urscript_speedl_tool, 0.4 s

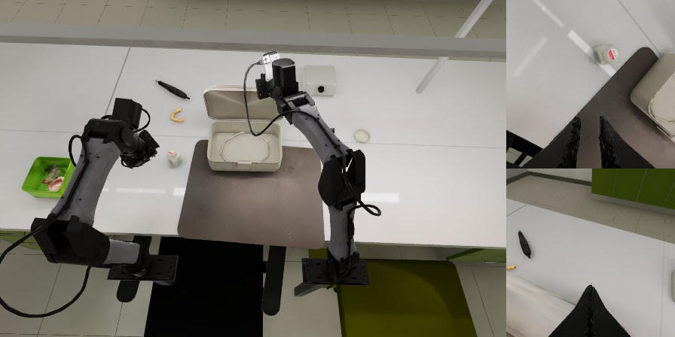R 47 690 721, -34 41 85, 93 0 37, 0. L -304 756 450, 4 95 32, 75 -24 61, 19. Camera 971, 2 88 47, 100 -2 0

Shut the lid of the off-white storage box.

speedl(in_tool([-0.003, 0.000, 0.004, 0.01, -0.01, 0.01]), a=5) # right
rq_move(255) # right
speedl(in_tool([0.000, 0.000, 0.000, 0.00, 0.00, 0.00]), a=5) # left
rq_move(202) # left
